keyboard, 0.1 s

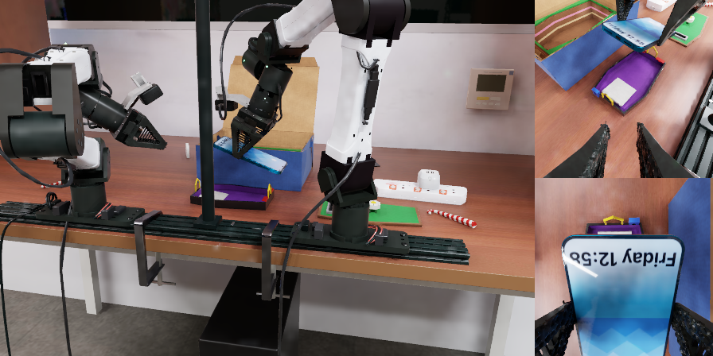R -50 247 974, -40 91 12, 25 -2 97, 76. L -222 224 925, 76 57 32, 41 -3 -91, 21. Camera 367, 0 31 95, 100 -1 0

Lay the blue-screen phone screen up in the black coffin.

R> a3 f1 x42
